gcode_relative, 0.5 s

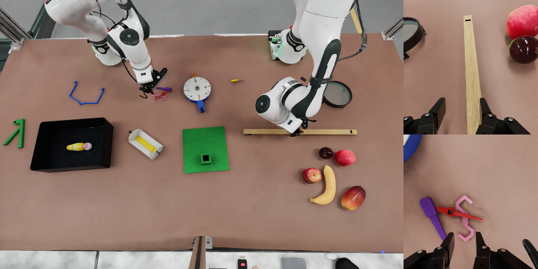R 252 -248 60, 0 0 -100, 85 -52 0, 33. L 467 498 57, -2 72 -69, 99 -8 -11, 51. Camera 819 26 939, -33 -2 -94, 0 100 -2

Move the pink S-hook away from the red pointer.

T1 G91 G1 X-0.4 Y-0.3 Z0.0 A0.0 B0.0 C0.0 S33.8
T2 G91 G1 X2.1 Y6.9 Z-4.4 A0.8 B-0.9 C0.8 S50.1
